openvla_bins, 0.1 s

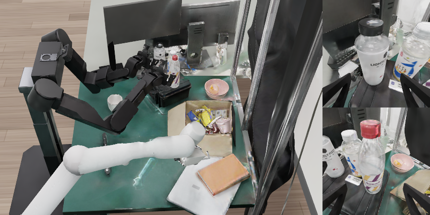R 38 -192 2256, 57 -29 77, 79 44 -43, 91. L -51 -292 2383, 61 -27 74, 76 47 -45, 80. Camera 1769, 0 -69 -72

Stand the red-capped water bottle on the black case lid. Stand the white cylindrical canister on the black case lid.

128 128 128 128 128 128 235 128 128 128 128 128 128 210
